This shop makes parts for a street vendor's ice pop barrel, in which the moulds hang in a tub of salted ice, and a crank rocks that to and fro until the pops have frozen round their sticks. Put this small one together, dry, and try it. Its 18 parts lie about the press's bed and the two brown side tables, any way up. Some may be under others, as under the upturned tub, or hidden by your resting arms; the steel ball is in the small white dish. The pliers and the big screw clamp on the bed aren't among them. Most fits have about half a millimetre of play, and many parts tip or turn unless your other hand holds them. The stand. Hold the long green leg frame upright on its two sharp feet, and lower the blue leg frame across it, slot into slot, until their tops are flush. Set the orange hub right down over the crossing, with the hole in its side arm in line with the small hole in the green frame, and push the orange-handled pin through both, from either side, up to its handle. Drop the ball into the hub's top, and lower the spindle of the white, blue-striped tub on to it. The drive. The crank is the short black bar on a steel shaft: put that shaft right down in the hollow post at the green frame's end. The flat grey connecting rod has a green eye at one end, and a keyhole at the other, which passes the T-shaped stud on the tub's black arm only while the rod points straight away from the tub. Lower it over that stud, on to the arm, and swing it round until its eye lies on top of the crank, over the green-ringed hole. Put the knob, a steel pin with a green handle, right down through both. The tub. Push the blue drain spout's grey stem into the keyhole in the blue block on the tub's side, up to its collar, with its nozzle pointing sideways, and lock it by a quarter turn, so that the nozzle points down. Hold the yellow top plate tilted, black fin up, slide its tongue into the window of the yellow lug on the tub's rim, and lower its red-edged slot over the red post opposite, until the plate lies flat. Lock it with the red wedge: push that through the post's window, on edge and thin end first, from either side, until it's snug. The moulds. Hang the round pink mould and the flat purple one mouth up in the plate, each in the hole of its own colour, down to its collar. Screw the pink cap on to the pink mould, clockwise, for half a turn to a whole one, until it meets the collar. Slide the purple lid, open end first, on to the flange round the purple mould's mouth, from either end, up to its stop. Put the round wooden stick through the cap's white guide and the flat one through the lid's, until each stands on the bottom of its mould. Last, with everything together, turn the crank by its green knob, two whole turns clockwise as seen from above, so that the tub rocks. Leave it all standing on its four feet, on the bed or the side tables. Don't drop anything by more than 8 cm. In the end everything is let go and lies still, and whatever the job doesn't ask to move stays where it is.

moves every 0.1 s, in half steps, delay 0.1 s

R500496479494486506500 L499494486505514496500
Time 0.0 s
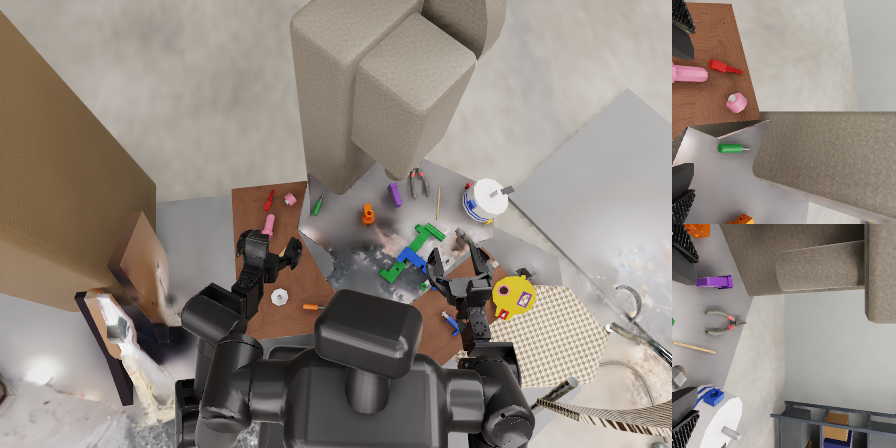C571 R574781333493526596600498507083e579757185 L462782340517557580598500479083e429771221

R497492460489472512500 L498488474508528490500
R510488448484470507494e586446476 L484496462507530495495
R511488447484470505494e596438482 L483496461506530497495e418404425
R507488445480468498492 L486496456504534502493e427408446
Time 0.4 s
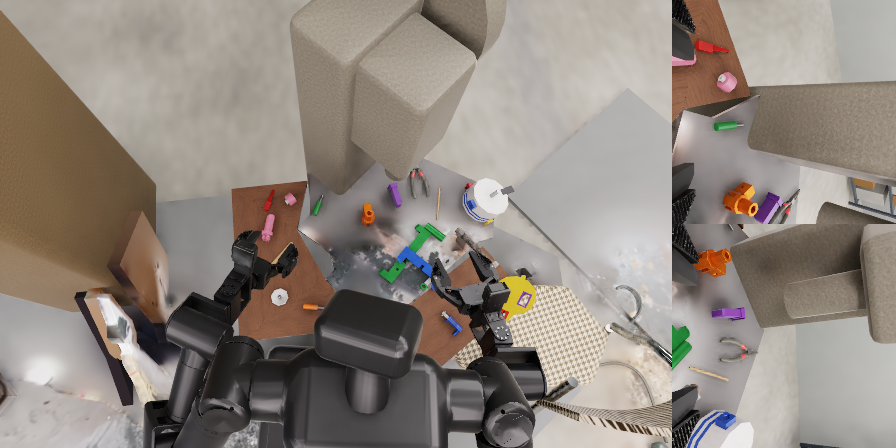C571 R573780325473532591596509526081e588751182 L463778335537550579592496460081e417761211

R508490443478468495494 L486496456503534506494
R507486445475472487493 L485494460499530513493
R510488448473478483495 L487494461494528519495
R505486453473484478494 L490486465492526523495
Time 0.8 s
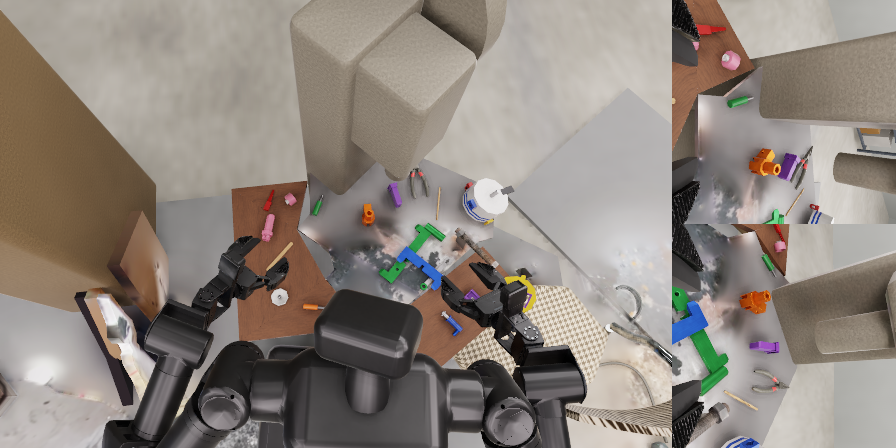C571 R573778313456548576589512544073e602741182 L461777327552552568580501439074e405746204

R508486456472488476500e577472542 L492486468489524524500e442454539
R506484464473490474500e590486570 L493486471486520526500e437460561
R513488468472492471500 L494488474485520528500
R512484474474496472500 L494484481486518529500
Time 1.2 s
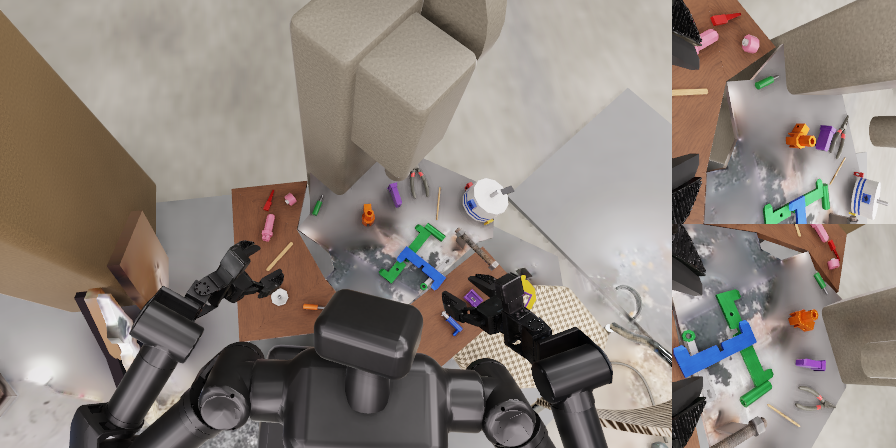C571 R572777303458570558587511549069e618735192 L460776319552567553568506427070e394738214

R517484477473498469500e616396614 L494484483484516530500
R517488473469500469500e607354616 L493482487485514528500
R513494468465500472500e581360622 L491482491485514528500e449390622
R511496472466502475500 L496486486481512526500e458352614
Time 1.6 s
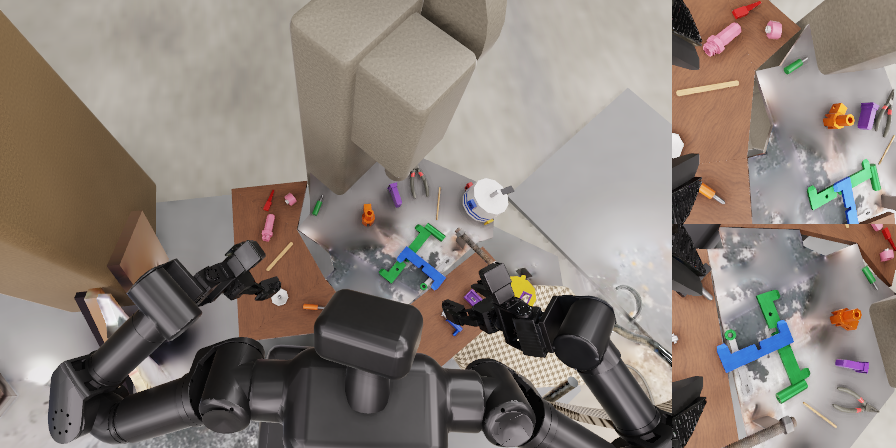C571 R573775297472586542587505549069e637720213 L459774314542582539558508419070e384729237

R509498475469504478500 L495492484478510527500
R505500487483502486500 L495496488484508516500
R503500490485502490500 L496498491486506513500
R501496485482502488500 L497498489486506513500
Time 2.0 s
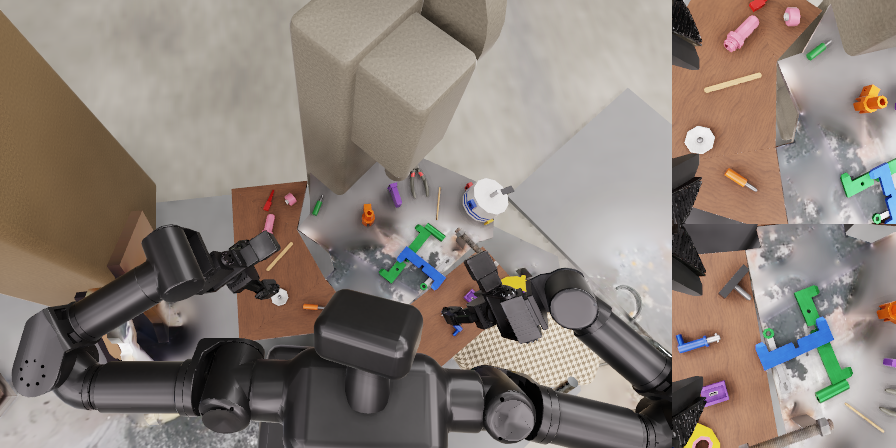C571 R574774292485595526588502547069e643706232 L458772311531592525552506415070e380706255

R502498488483502489500 L498498492488506514500
R502500492487502491500 L498498492492504511500
R502500496494502494500 L497498489489504512500
L498498487484506516500
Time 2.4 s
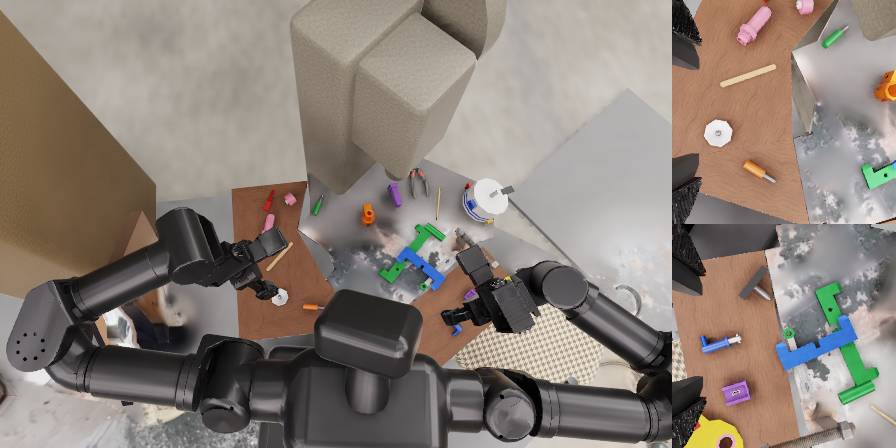C571 R574773289492598516589500546069e643704241 L458772309523596517548504412070e382694264

L497496489483506518500
L497498494490504510500
hold
hold
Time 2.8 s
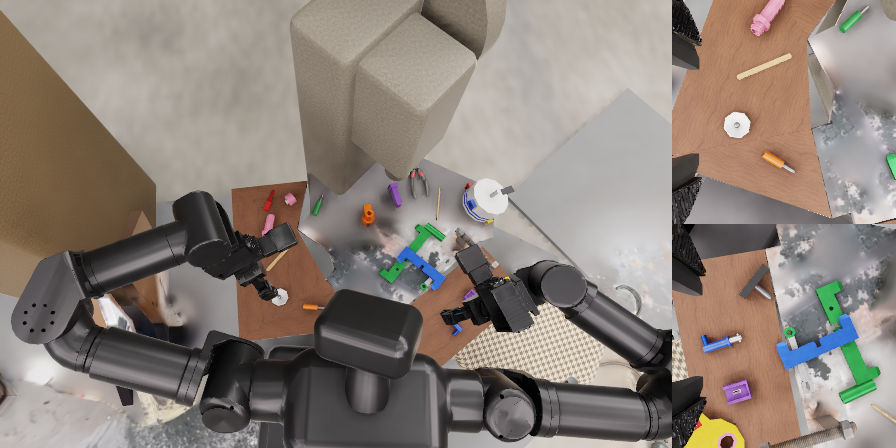C571 R575773289492598516589500545069e643703242 L457771308515598508545500411070e387684272

hold
hold
R497524519498492499491
R493546537497484496491
R492556544496482495493
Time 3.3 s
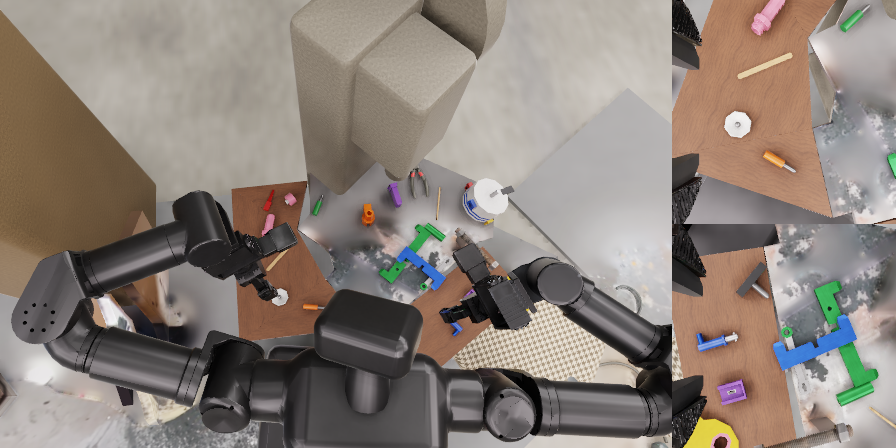C571 R574777292492598515587499549066e642703245 L457771307515599508545500411070e387684272

R495536527495490497500
R497538526495490497493
R495548538497484496493
R492556544496482495494
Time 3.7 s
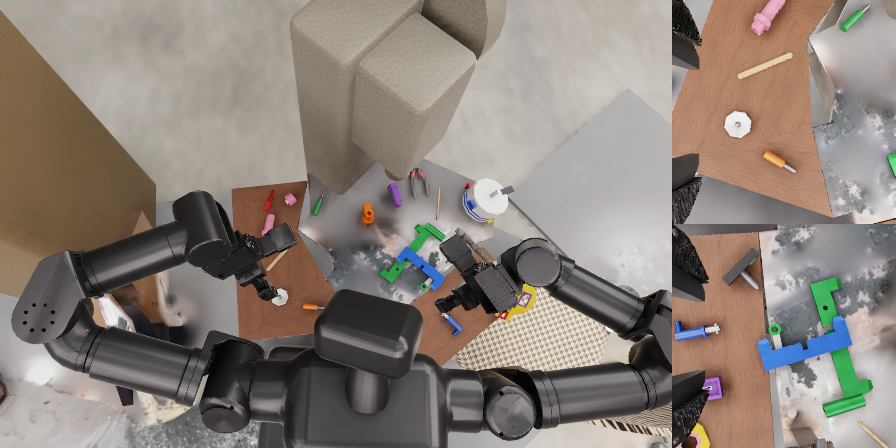C571 R573785299493599513582498557058e640702257 L457771307515599508545500411070e387684272

R495538527495488497500
R496538528496488498493
R497548539497484496494
R493552542496484495495
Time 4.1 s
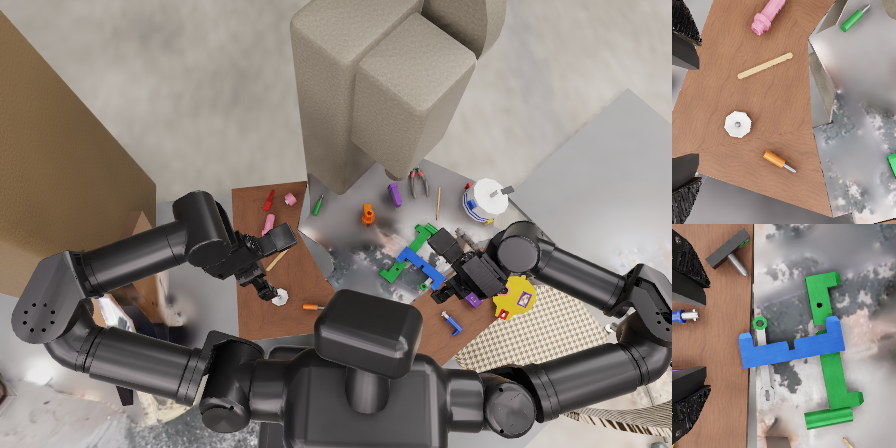C571 R572795306494599510575498566052e636702268 L457771307515599508545500411070e387684272

R495536529497490496500
R495528525499492497500
R495528525499490497500
R496526523496490498500
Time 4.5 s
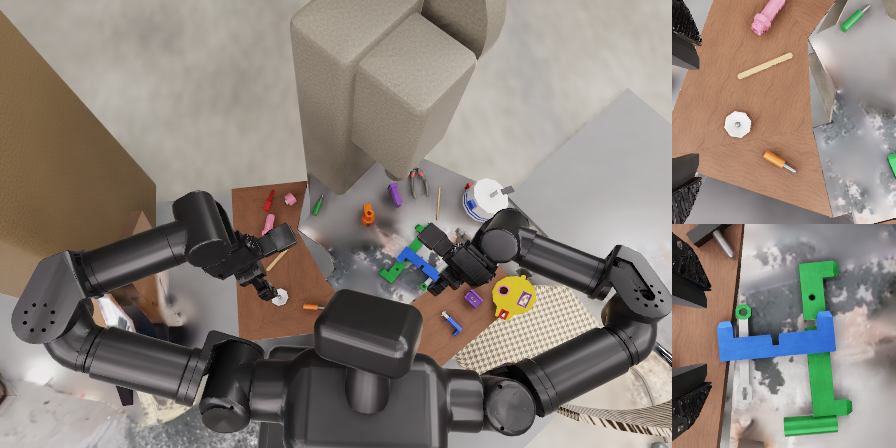C571 R571803313496600508570497572049e632704277 L457771307515599508545500411070e387684272

R497522519498492499500
R498516517
R496512511498496499500
R497510514e488494518
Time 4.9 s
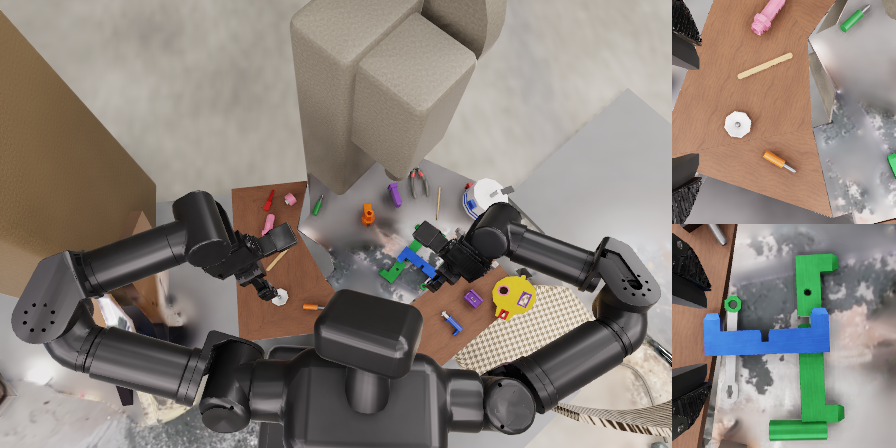C571 R570807316497600507566497575049e629706281 L457771307515599508545500411070e387684272

R497510514499496497500
R501510514
R499510513500496500500
R501508507
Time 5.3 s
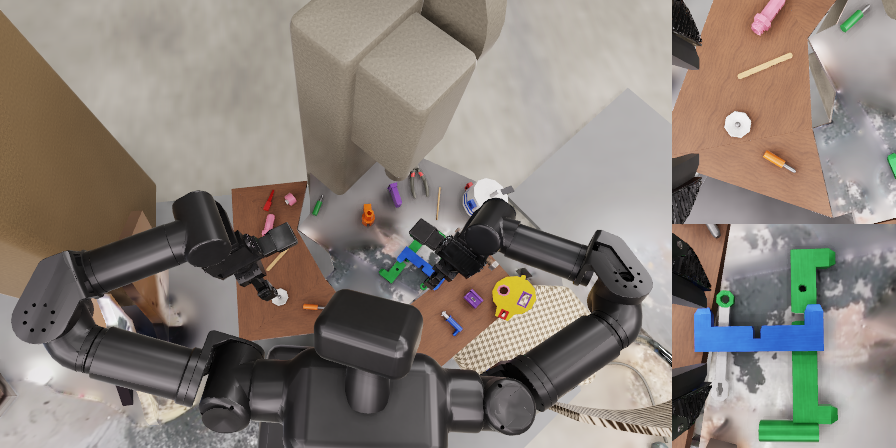C571 R570809318497600506564497577049e627705284 L457771307515599508545500411070e387684272

hold
hold
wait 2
R498516504
R497530505
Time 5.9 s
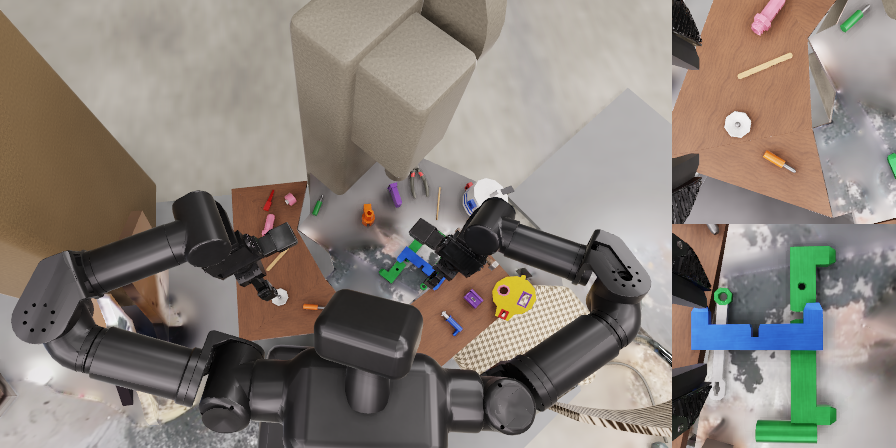C571 R570810319497600506564497577049e626706284 L457771307515599508545500411070e387684272

R497534501
R501524498
R501518498
R500518500
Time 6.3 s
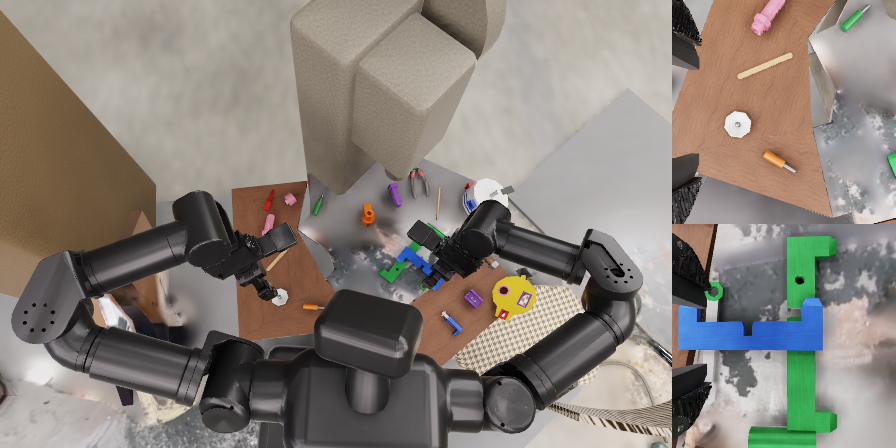C571 R569815319497600506563497577049e625709285 L457771307515599508545500411070e387684272

R500518500
R500516500
R500516500
R498516499
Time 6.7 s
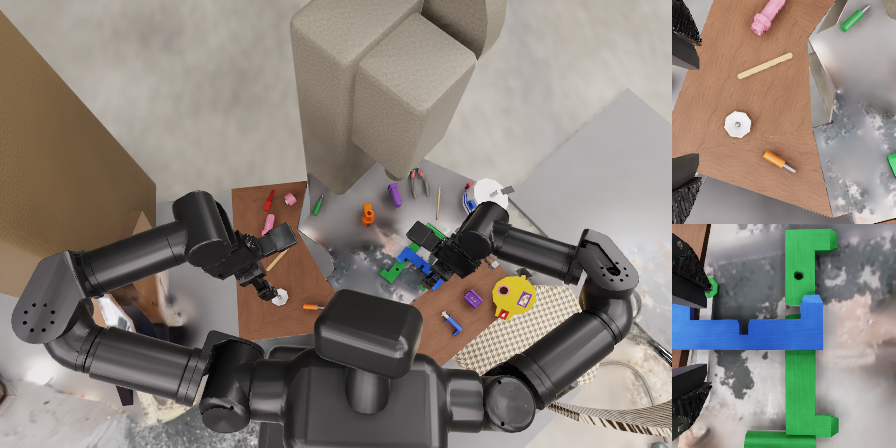C571 R569819320497600506563497577049e625710286 L457771307515599508545500411070e387684272

R499514497
R498508499
R501504498
R500502500500500500460
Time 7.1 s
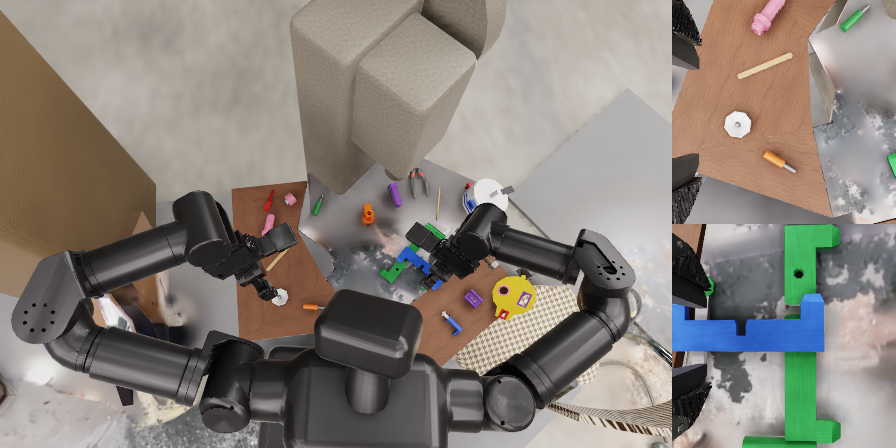C571 R569821320497600506563497577049e624711286 L457771307515599508545500411070e387684272

R500502500500500500460
R501502498500500500460
R501502498500500500474
R500502500500500500473
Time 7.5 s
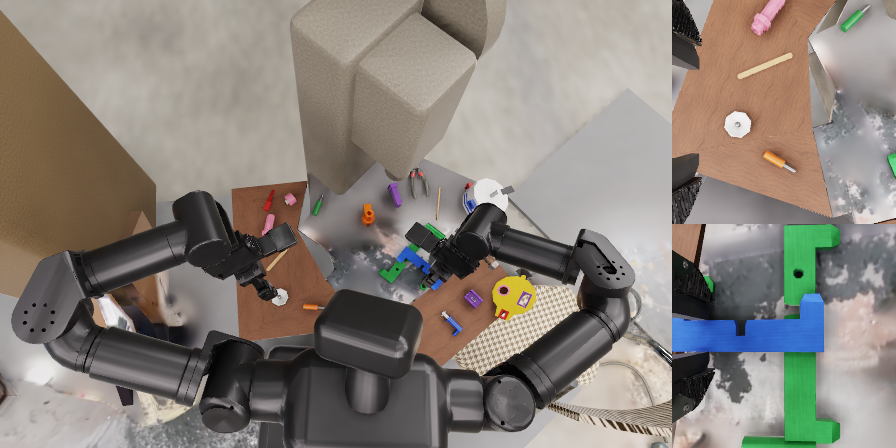C571 R569821320497600506563497577028e624711286 L457771307515599508545500411070e387684272

R500502500500500500473
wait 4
R498474499
R496446500
R470440509500494500490
R445450518503490499490
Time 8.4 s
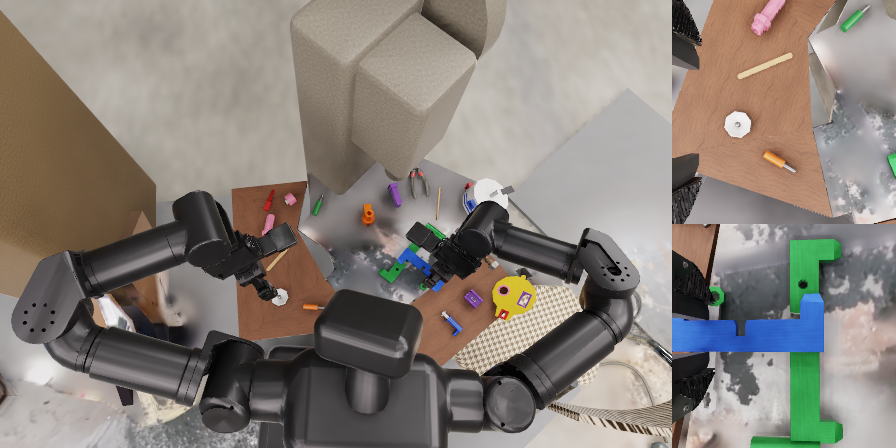C571 R568815318498600504563498577028e624709287 L457771307515599508545500411070e387684272

R436460513500488500490
R438470514501490498490
R432478515501490498490
R430482512500490500490
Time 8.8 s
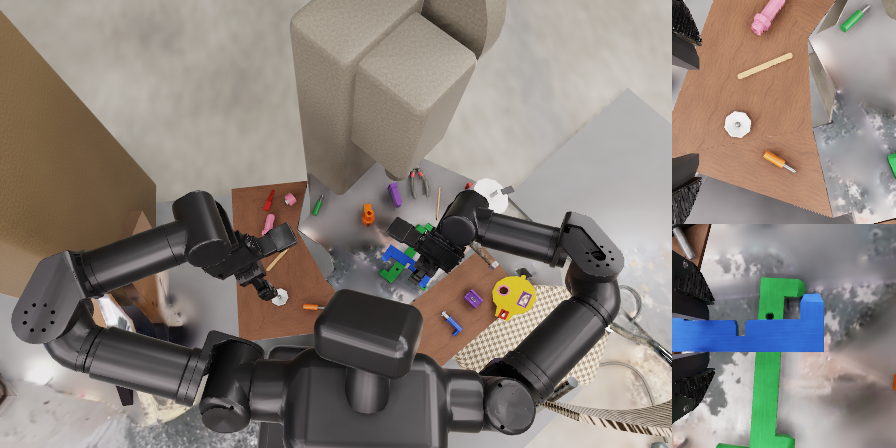C571 R556809319498600503557499582028e616705295 L457771307515599508545500411070e387684272

R431488514500492500490
R428496515501492498490e431486542
R427498512501492498490e429486541
R432506511501490498490
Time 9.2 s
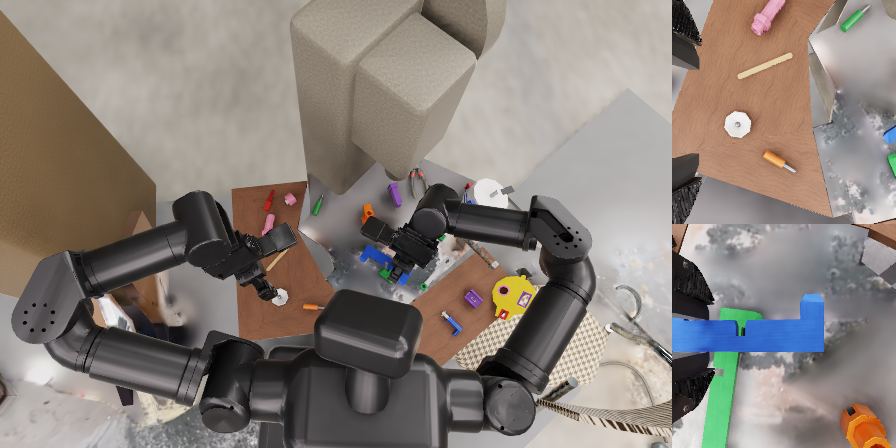C571 R541808320498600502552500586028e603704304 L457771307515599508545500411070e387684272

R434514512498492499490
R437518507498492499490
R460510506
R470512504500496500490
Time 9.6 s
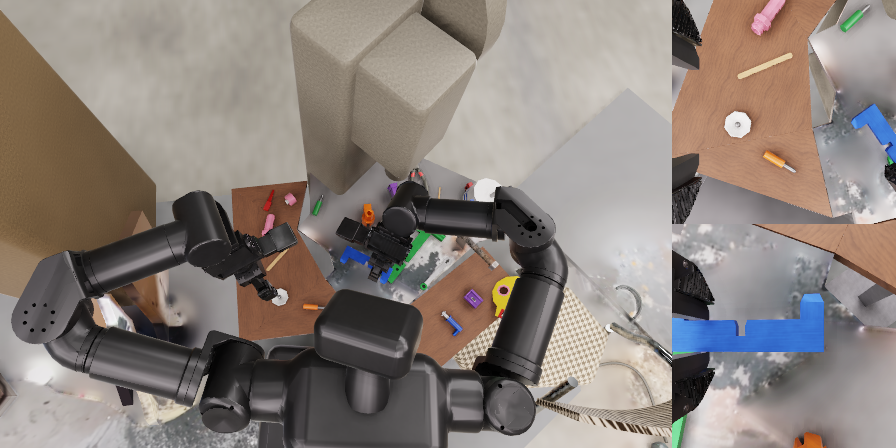C571 R529811321500600501546499589028e590705309 L457771307515599508545500411070e387684272

R472516505
R470518502497496501490
R476514503
R482510504500496500490
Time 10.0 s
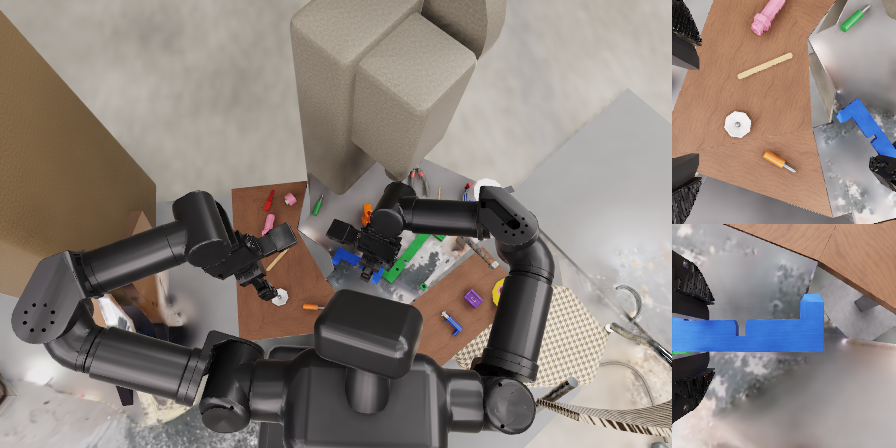C571 R523814322500600500544500590028e584708311 L457771307515599508545500411070e387684272

R485508503
R486506501
R486506501498498499490
R486506501
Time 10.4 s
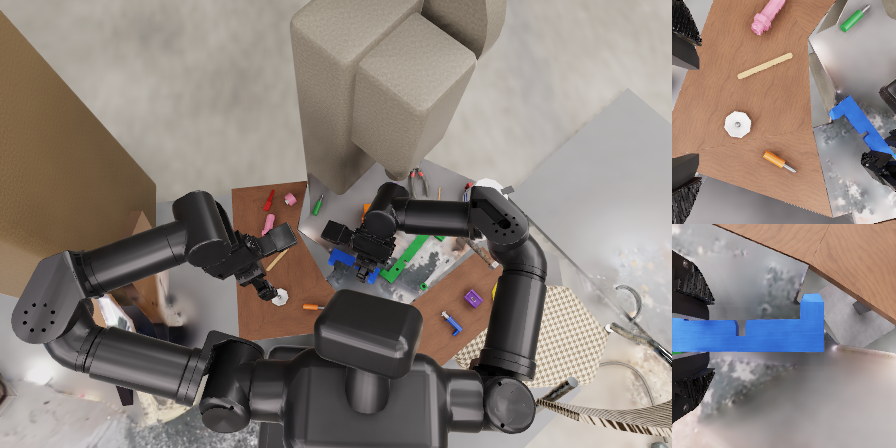C571 R521816322500600500542500591028e581709311 L457771307515599508545500411070e387684272

R489506503e491518500
R495504502e498516499
R495498502
R496496503
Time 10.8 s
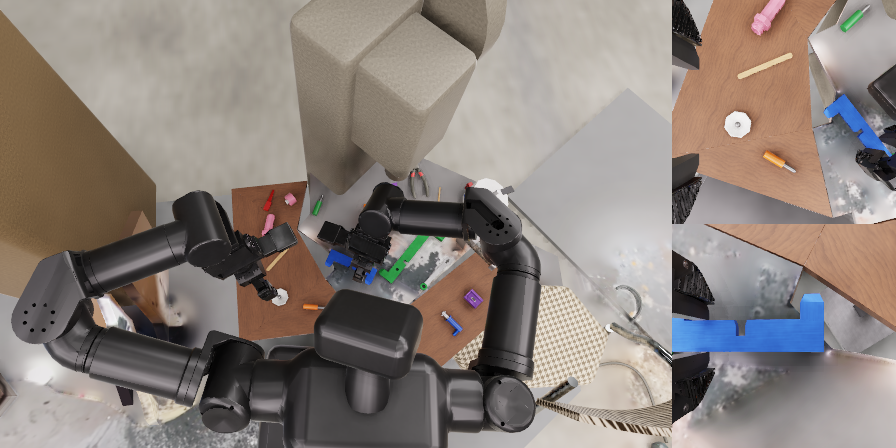C571 R519818322500600499542501591028e579712312 L457771307515599508545500411070e387684272

R496496503
R499496502
R499496502
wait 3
R499506502
R499514502
R500518500
R500518496
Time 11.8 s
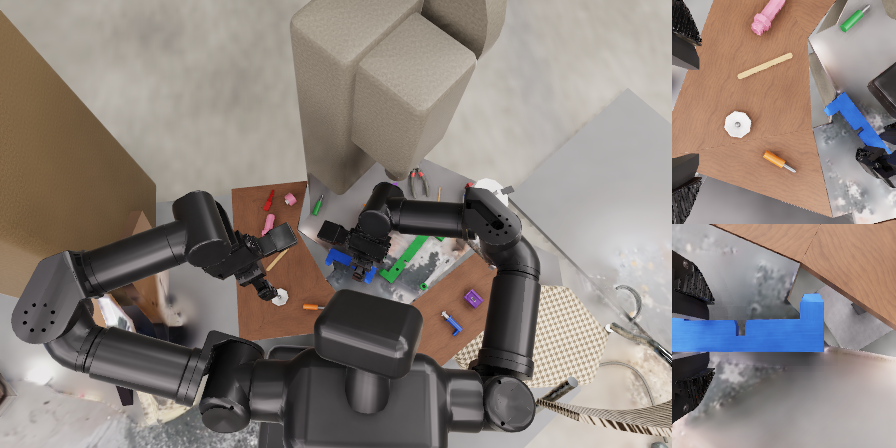C571 R519818323500600500542500591028e579712311 L457771307515599508545500411070e387684272

R499518497
R499518497
R499516497e500522496
R501512498e502522496
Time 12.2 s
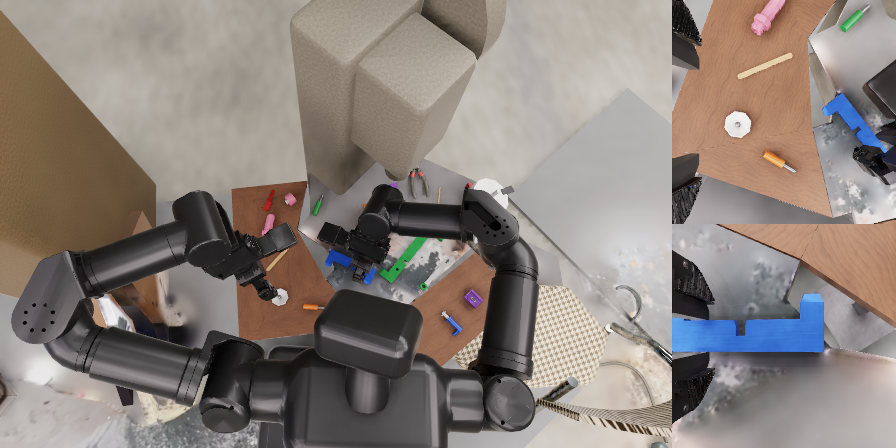C571 R519821323500600500542500591028e579714311 L457771307515599508545500411070e387684272

R499508497
hold
hold
hold
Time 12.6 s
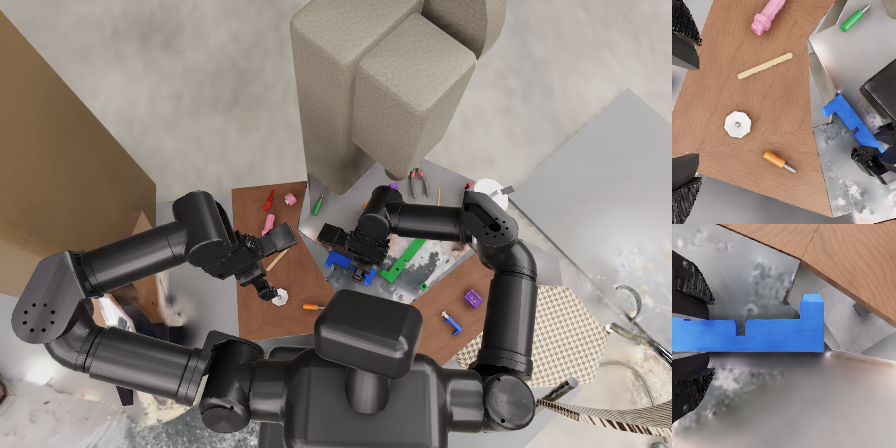C571 R519822322500600499542501591028e579716311 L457771307515599508545500411070e387684272

R500502500500500500517
R500502500500500500517
R500502500500500500515
R501502498500500500507
hold
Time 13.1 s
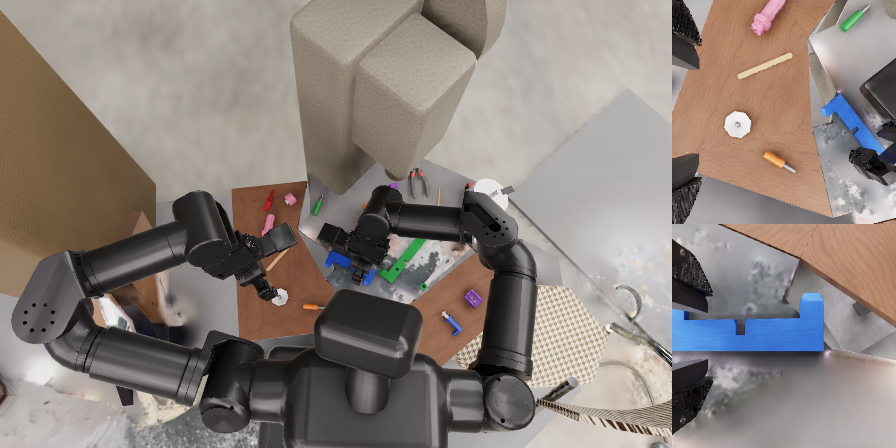C571 R519822323500600499542501591042e579716311 L457771307515599508545500411070e387685271

hold
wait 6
R500470500 L517520514520492479493
R500440500 L534540525541486459493
R523434492510500515500 L555554521546484450491
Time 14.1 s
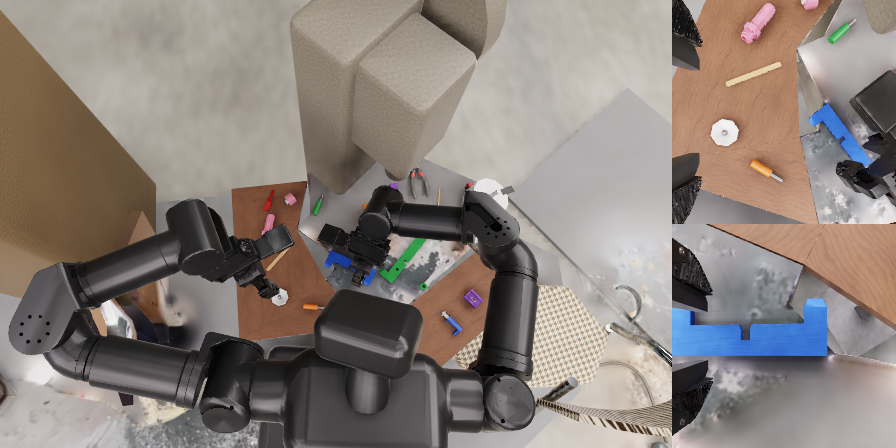C571 R519819321500600498542502591043e583716310 L459773311524595519548506412068e384694264

R546444475518500530500 L569556520544484449494
R570462447520500543507 L586558518539484450493
R566470429520498550507 L603564520540482449495e543588364
R575476418520500550509 L624572511529486455493e527558451
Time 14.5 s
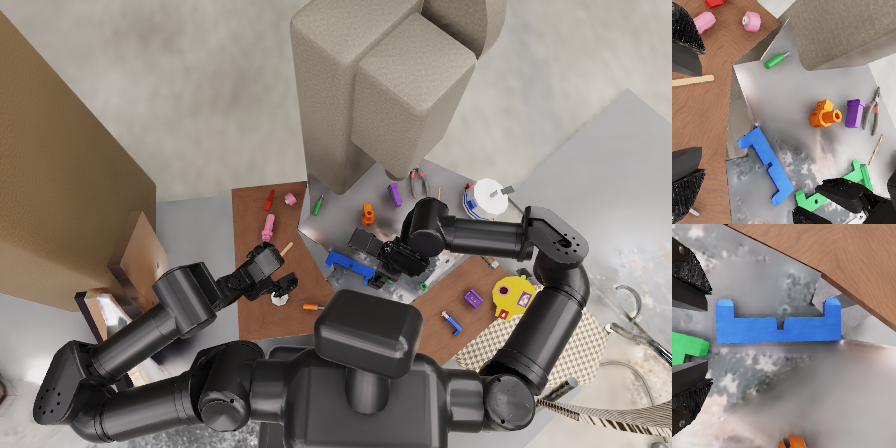C571 R530810318478597513543498590045e610713297 L471782319547573550560515422060e383726236

R569476419520500550506 L634580501518488462495e527572513
R540486440510500531500 L591554495508494477500
R545488435509500533500 L600546505505494482495e543592535
R560478441519500545500 L614548512501494485500e574624531
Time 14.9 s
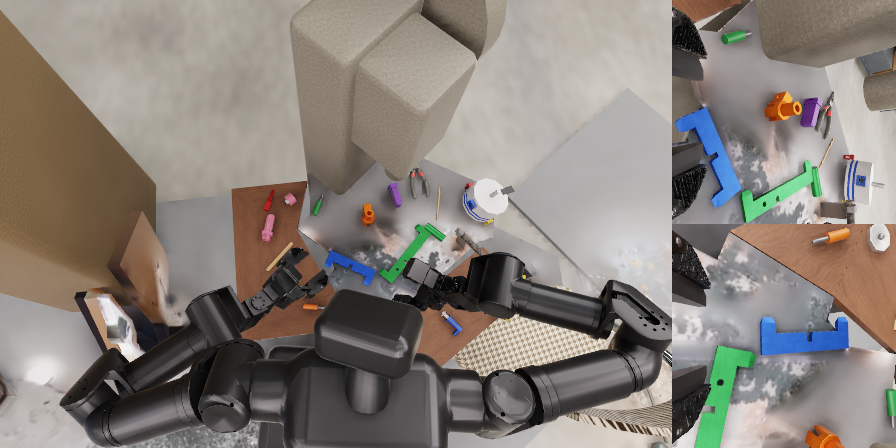C571 R542806307451583526544498590052e638713258 L489793321555556562569511429054e389739232

R587488425516506545500e515444278 L627542517496496491495
R554496439509504530500e496464375 L581520510496498495500
R556500453508504527500 L581512515496498495500
R538494468510502524500 L548516513
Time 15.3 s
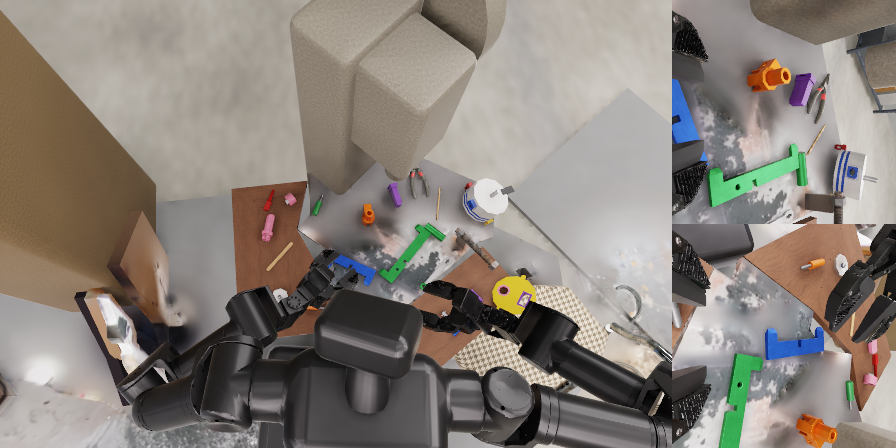C571 R554801297431563535545499589052e642705226 L508801324556554563572506431050e405760237

R537514479501504507500 L578520508494498499500
R507506495 L596532516491494504500
L628532513485496503500
L629528514484496505500
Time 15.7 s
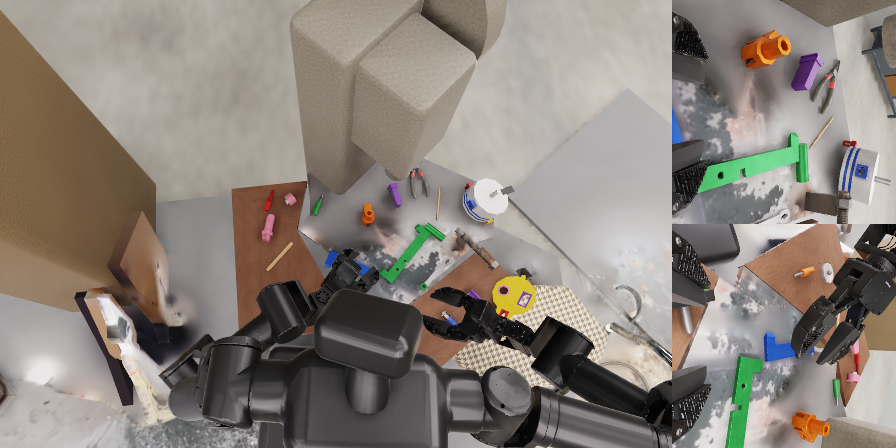C571 R558801294427557538546500589052e641703221 L524808326552560561575503433049e423772243

L628528516485494506500
L629528514484496507500
L576516507491498504500
L528498504
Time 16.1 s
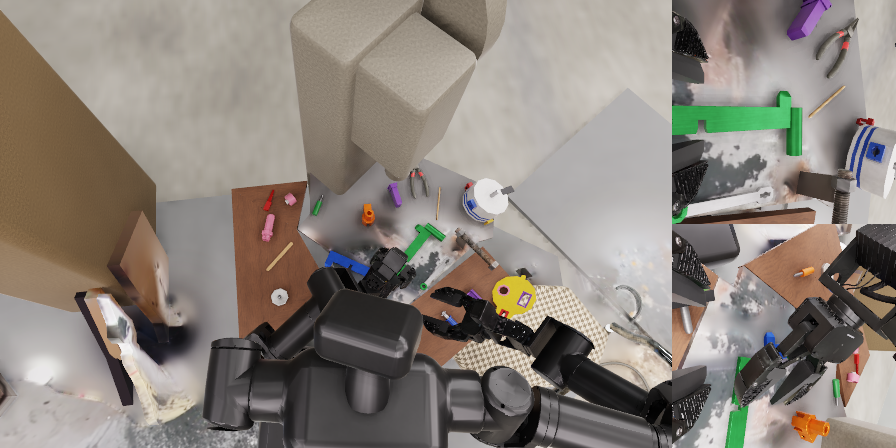C571 R558801294427557538546500589052e641703221 L548814329547568556577499436049e451779251

L498502504
hold
hold
hold
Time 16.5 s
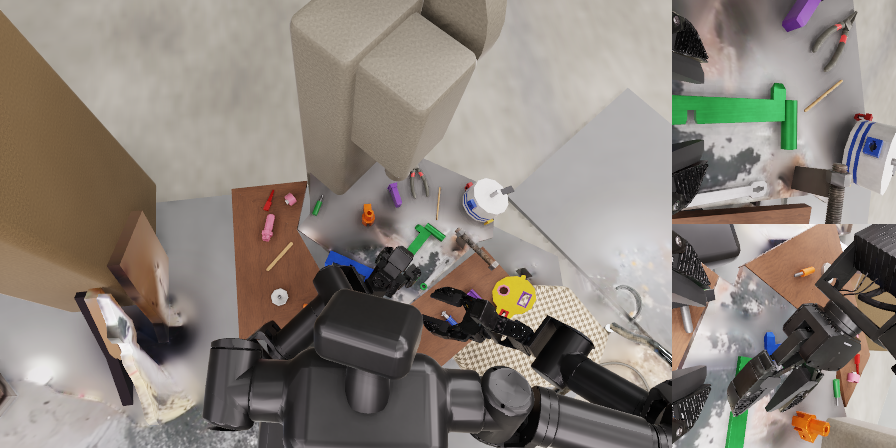C571 R558802294427557538546500589052e641704221 L549814329547569556577499436049e454779252

hold
L506512510
L513522518
L514524519502500501500
L512514511e489496528
L510512508e485494531
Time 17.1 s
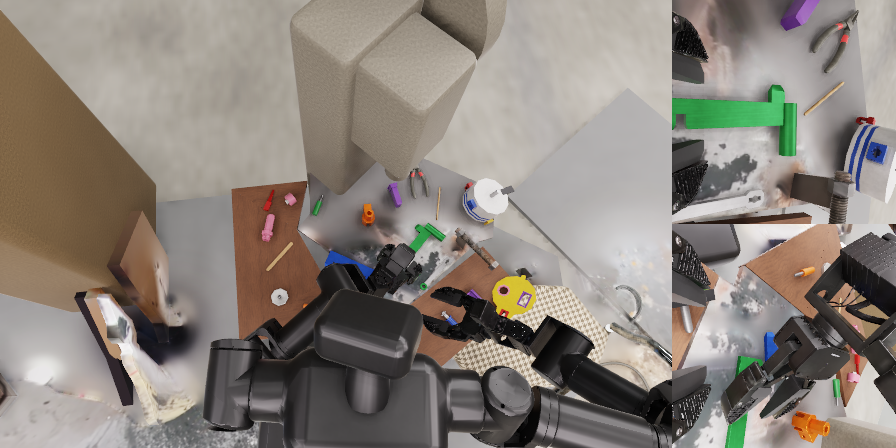C571 R558802294427557538546500589052e641704221 L551818332546568556578500437049e455779255

L506512510
L507510508
L508510507502502501500
L510508508e491494525
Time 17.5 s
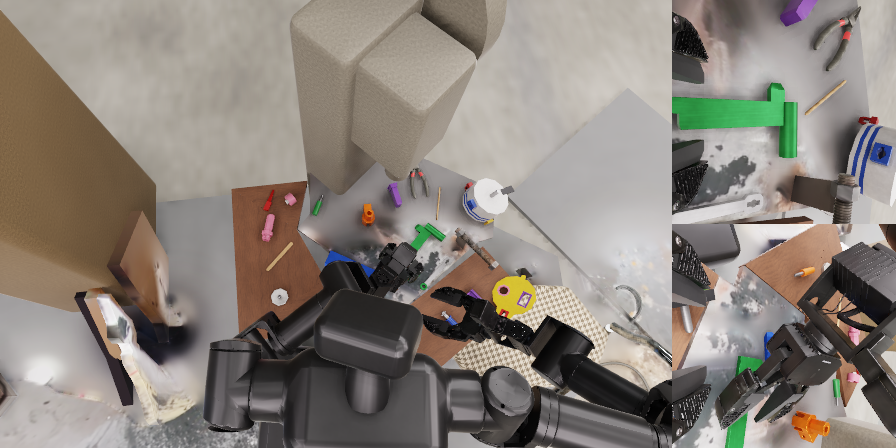C571 R558802294427557538546500589052e641704221 L552820334546568557577500437049e453778259

L508508507e489494528
L504508509
L504506505
hold
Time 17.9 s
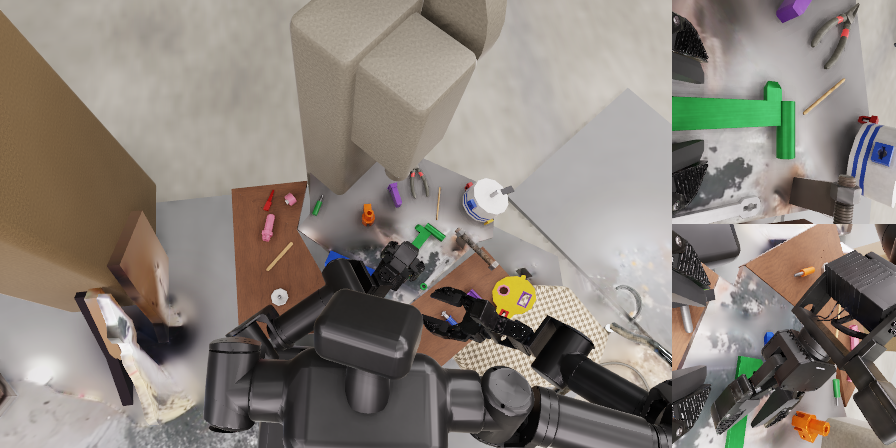C571 R558802294427557538546500589052e641704221 L554822336546568557577501436049e452777262

Le495498509
L502498501500500500460e495498509
L499500502500500500460
L500500500500500500460
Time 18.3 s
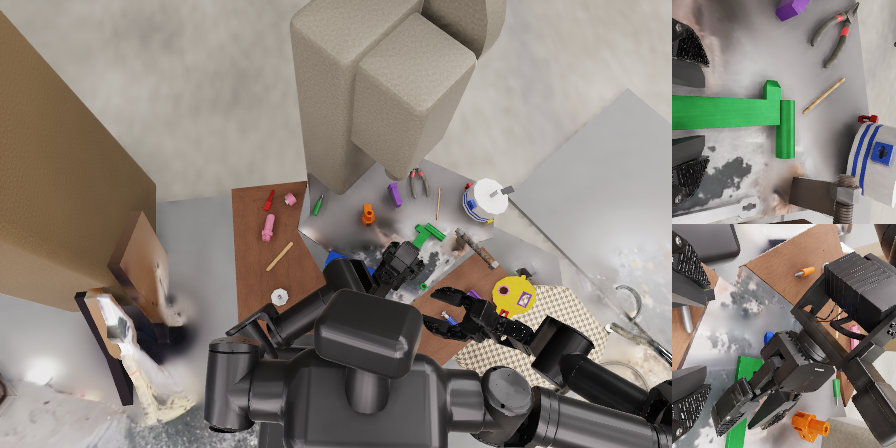C571 R558802294427557538546500589052e641704221 L554822336546568557577501436035e452777263

L500500500500500500474
L500500500500500500474
L498502499500500500474
L500502500
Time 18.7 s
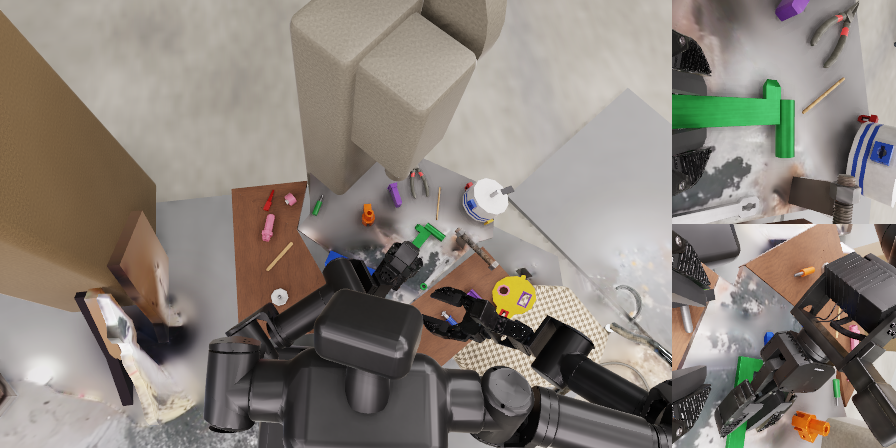C571 R558802294427557538546500589052e641704221 L554822336547568557577501436028e452777264

L500500500
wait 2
L500470500
L500438500
L504396505
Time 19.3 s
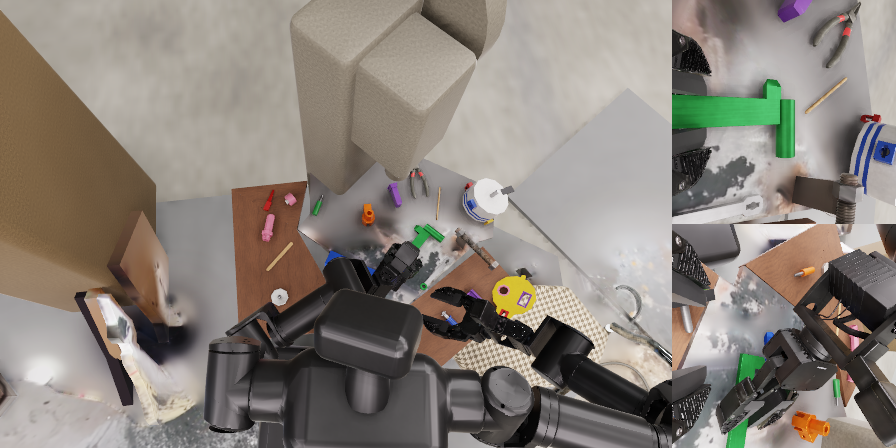C571 R558802294427557538546500589052e641704222 L553820334545569556577502436028e453777264

L508370511503498495490
R499476543511486488500 L484386509495494488490e514494519
R499450589523472479500 L458410506487492482490e490498510
R493428621534462475492 L419446506474486477490
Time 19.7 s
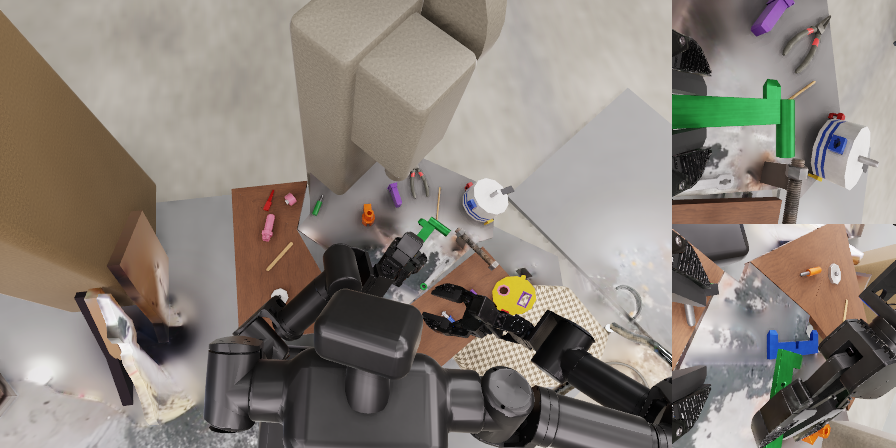C571 R559800298428560535540495592052e642704224 L551800333547570554577496437028e457776265

R494434620535460474492 L402462499464480466490
R495444618540458469487 L414474494455474462490e469510460
R496450616542456466490 L434474491452474462490e462504477
R494460597542454466487 L478474486452476462490
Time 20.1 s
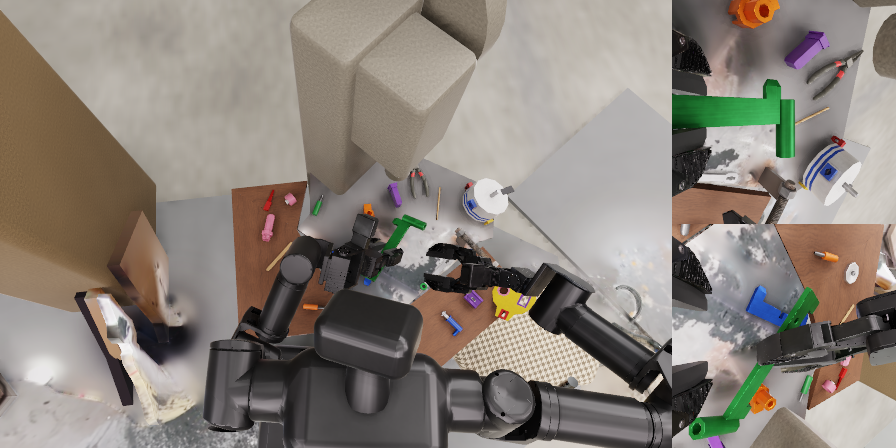C571 R557788321432567529506466594043e643707237 L535794331557571541580463453028e453778259

R493468583542454466490 L509476484453476461490
R491482550539454467491 L555474475452478458490e513504477
R488486530539452467494 L580474475451478460490e521504478
R489494494539452467500 L559482480471490477490
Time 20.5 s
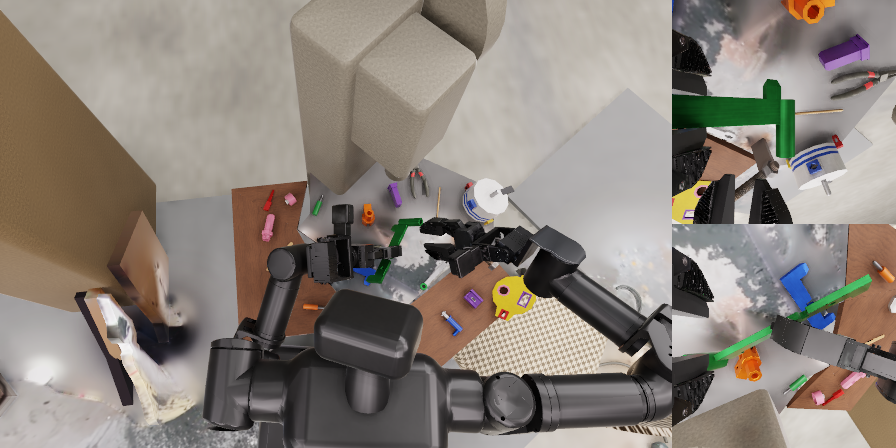C571 R556783335440575528465444575031e642708250 L539790328569566528572432485028e453779255

R488494473539452467500 L525488488491498491490
R488496473521472482500 L502492501e477498508
R491496488504492497500 L503492504e476498510
L504490502
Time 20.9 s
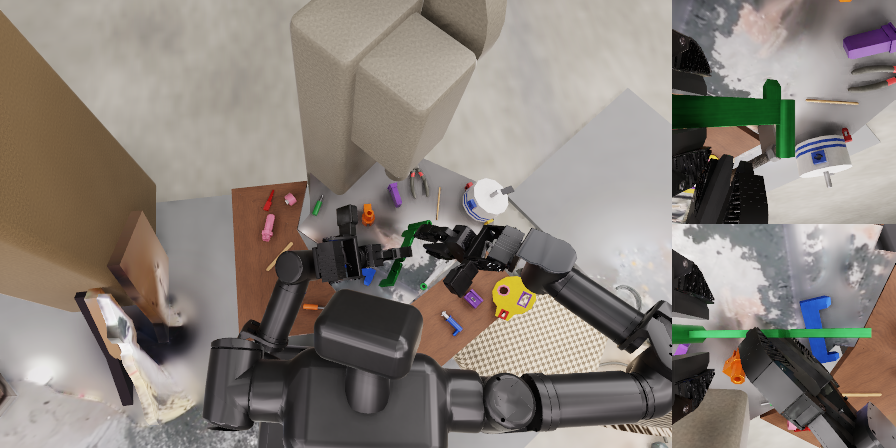C571 R554783332447580529438440551029e642708251 L544789326572565525568427493028e453779254

L507486499
L502492501
L499496502
hold
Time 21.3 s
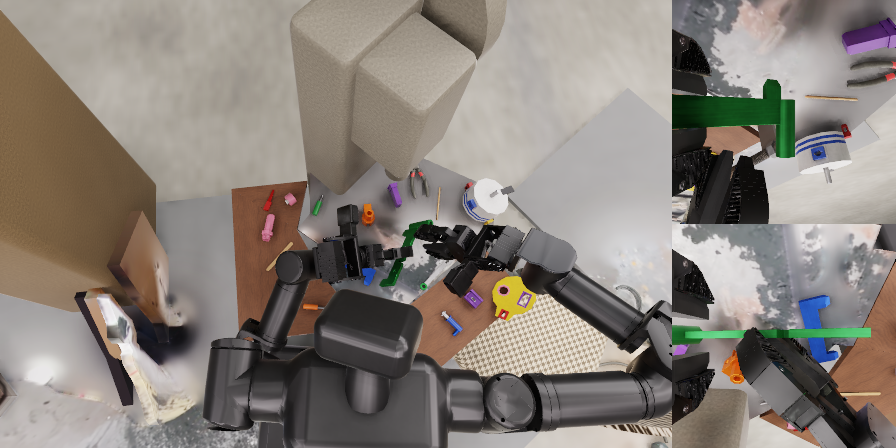C571 R554782332447579529439440551029e642708251 L544788326573564525567426492028e452779254

hold
hold
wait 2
R490516506
R483528511500498500500
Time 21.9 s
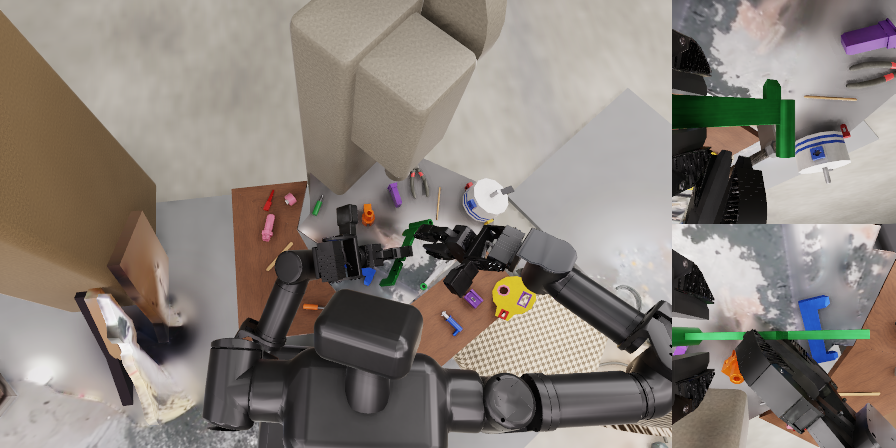C571 R554783332447579529438440551029e642708251 L544788326573563525567426492028e452779254

R478532506
R489522503
R490518501
R489520503
